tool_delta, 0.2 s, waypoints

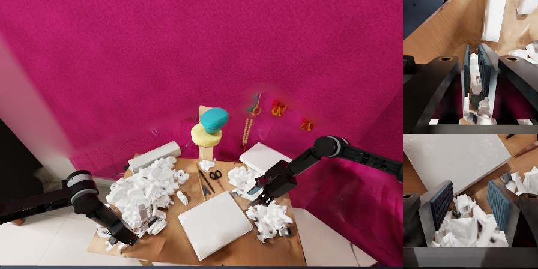R 206 712 387, -44 90 2, 7 1 100, 40. L -254 802 267, 9 99 10, -75 0 66, 9. Base. Camera 838, 0 68 73, 100 -1 0

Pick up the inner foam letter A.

R499500500500500500502 L498499468500500499493 B500500500
